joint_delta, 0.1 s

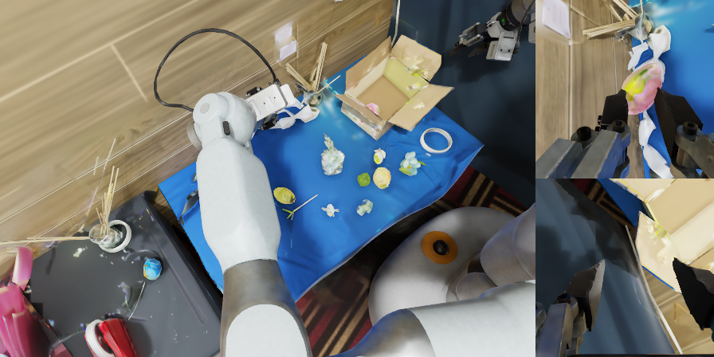R joints -111 -11 83 121 -15 8 -70, 444 -339 225, 38 -5 -92, 58 79 20, 54. L joints 140 31 -108 -85 -31 -5 47, 614 180 269, 40 -61 -69, -81 11 -57, 20. Camera 192 471 897, 38 -22 -90, -61 -79 -6

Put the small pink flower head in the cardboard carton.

R500500500500500500500499 L548626492484371625374480
